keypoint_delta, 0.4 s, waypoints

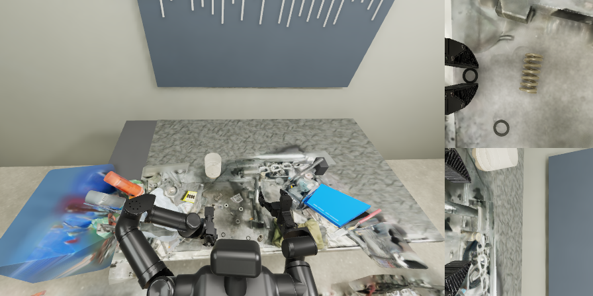R 290 973 580, -13 27 96, 99 1 13, 105. L -40 1186 364, 0 100 1, 100 0 1, 23. Camera 1199, 2 74 68, 100 -3 0

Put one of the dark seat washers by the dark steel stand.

L538481518491500500507500500
